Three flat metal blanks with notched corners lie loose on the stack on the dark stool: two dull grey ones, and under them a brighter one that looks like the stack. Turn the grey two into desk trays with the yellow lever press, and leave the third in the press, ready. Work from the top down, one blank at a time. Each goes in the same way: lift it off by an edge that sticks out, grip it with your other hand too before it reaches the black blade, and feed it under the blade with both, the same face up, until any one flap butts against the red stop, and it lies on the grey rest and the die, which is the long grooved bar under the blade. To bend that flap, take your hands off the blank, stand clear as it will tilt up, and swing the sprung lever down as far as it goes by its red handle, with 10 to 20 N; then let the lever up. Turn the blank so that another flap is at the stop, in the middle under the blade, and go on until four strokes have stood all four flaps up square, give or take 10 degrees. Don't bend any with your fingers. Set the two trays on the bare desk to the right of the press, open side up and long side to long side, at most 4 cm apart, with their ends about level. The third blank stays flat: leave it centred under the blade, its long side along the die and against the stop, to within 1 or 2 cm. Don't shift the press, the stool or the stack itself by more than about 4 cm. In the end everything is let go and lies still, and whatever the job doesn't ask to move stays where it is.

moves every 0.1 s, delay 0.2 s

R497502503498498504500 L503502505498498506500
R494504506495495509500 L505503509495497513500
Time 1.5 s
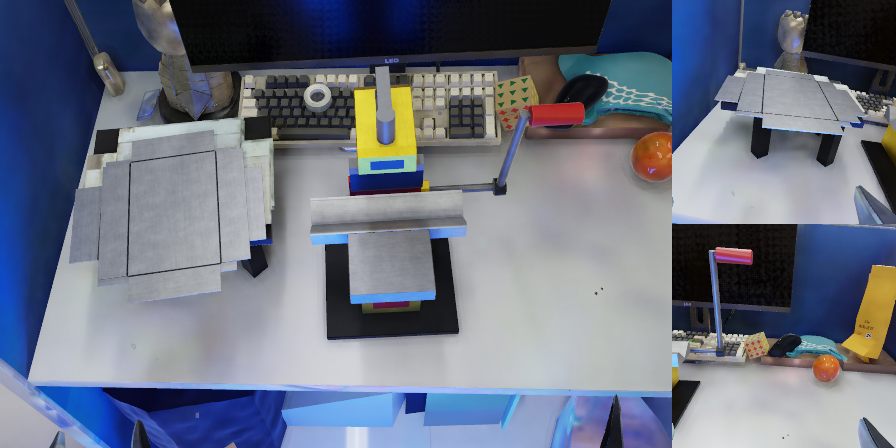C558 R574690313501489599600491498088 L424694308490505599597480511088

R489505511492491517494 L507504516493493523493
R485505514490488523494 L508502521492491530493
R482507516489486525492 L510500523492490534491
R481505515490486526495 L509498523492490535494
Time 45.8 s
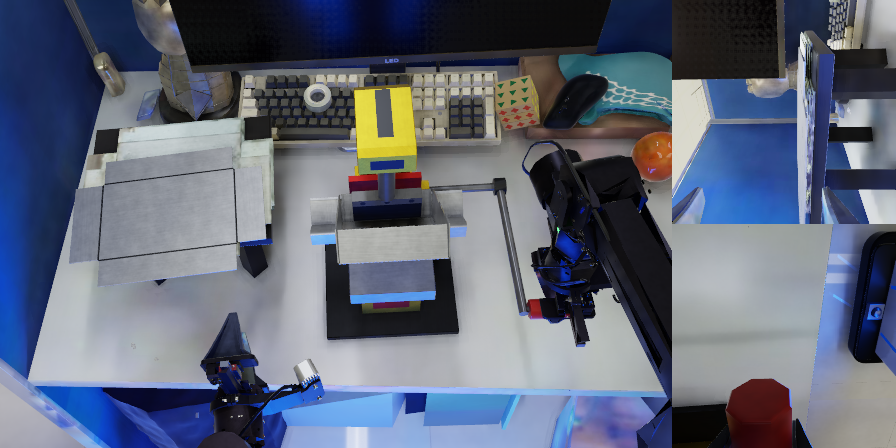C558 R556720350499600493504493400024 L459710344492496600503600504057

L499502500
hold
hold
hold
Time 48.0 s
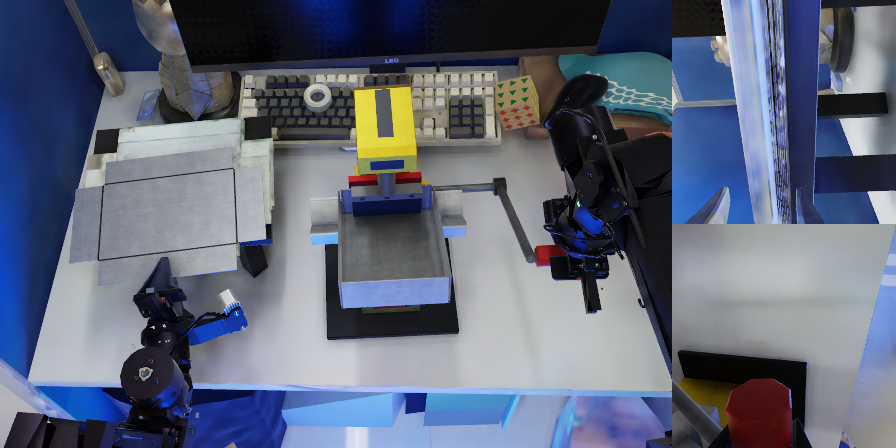C558 R555696359498597525504525403024 L432716369488499599502600502032

R500463554530501500490 L501499501
R500471554528501500490 L501498501
R500478553525501500490
R501489535515501500518
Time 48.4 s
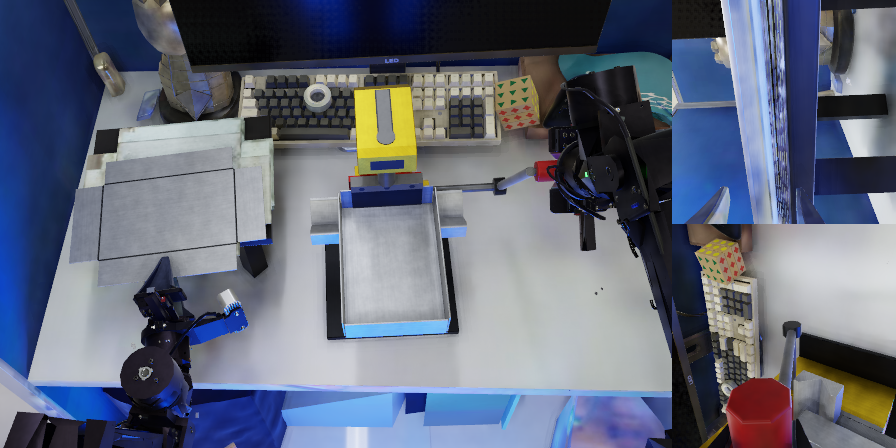C558 R555679380496579562503562421024 L432716369489499599502600502032

R501495523508501500518
R501500508502501500515
R500496501
R500492499
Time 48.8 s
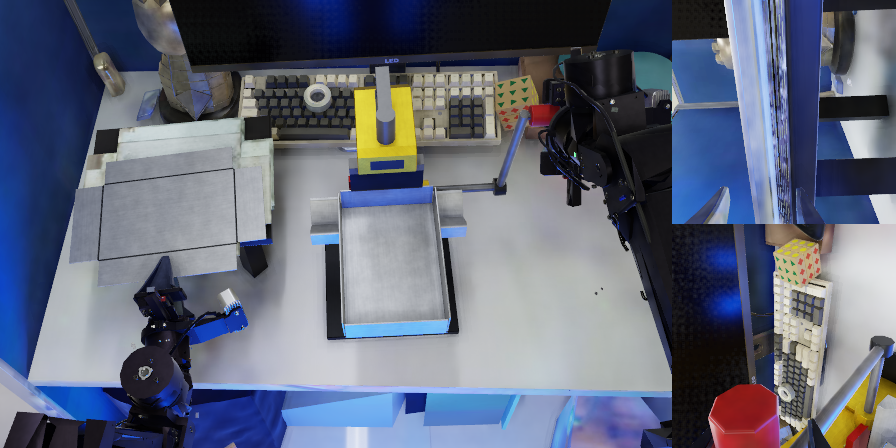C558 R554676393497566575503575434039 L432716369489498599502600502032

R500493498
R501493498
R501493498
R500493498
R500494498
R500496498
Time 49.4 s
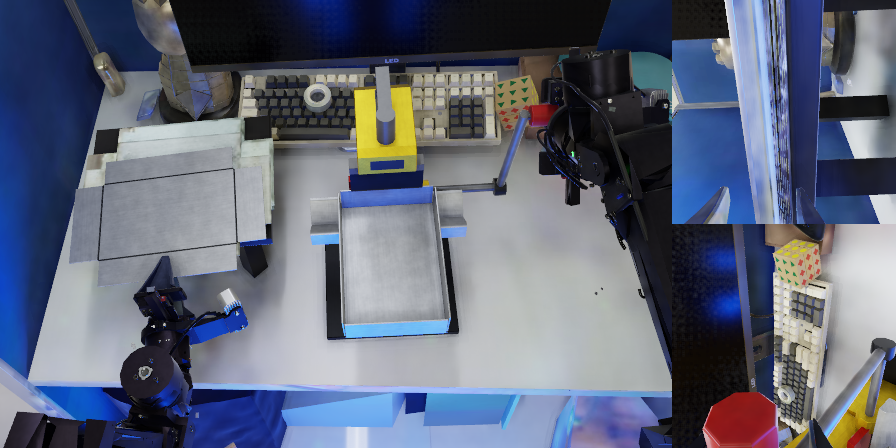C558 R554677394497566575503575434040 L432716369489498599502600502032

hold
hold
hold
R501497490500500500507
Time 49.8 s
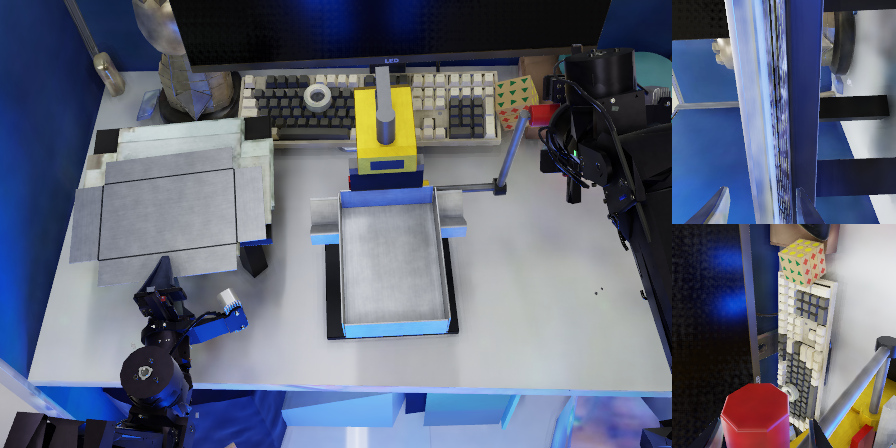C558 R554675394497565576502576435040 L432716369489498599502600502032

R501493480500500500507
R494492469500493494512
R487495463499486489508
R477508468497477481500
R472517476496471476500
